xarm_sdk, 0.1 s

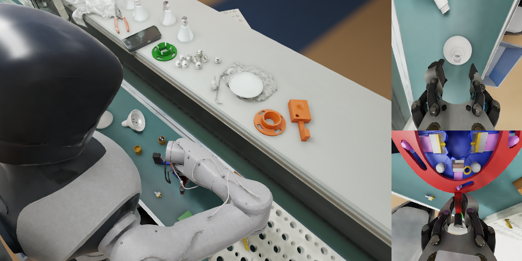R 287 -60 89, 0 0 -100, 60 -80 0, 16. L 234 555 129, 7 -33 -94, -98 -19 0, 54. Camera 64 -334 1065, 38 35 -85, 68 -74 0
right.set_servo_cartesian([287.4, -59.6, 88.7, -179.9, 0.2, 36.6])
right.set_gripper_position(110)
left.set_servo_cartesian([233.8, 554.5, 129.5, -179.8, -19.9, -79.2])
left.set_gripper_position(378)

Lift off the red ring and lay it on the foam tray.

right.set_servo_cartesian([289.9, -58.6, 108.4, -180.0, -0.3, 36.6])
right.set_gripper_position(0)
left.set_servo_cartesian([233.9, 554.5, 129.4, -179.8, -20.0, -79.1])
left.set_gripper_position(383)
